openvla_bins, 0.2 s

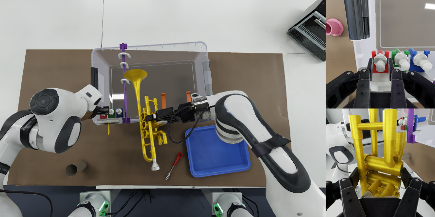R -47 47 583, -96 22 15, 20 25 95, 76. L -292 17 716, 0 10 100, 100 -7 1, 30. Camera 891, 1 -13 -99

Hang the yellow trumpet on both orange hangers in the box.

119 134 127 152 122 126 104 132 126 106 128 131 128 82
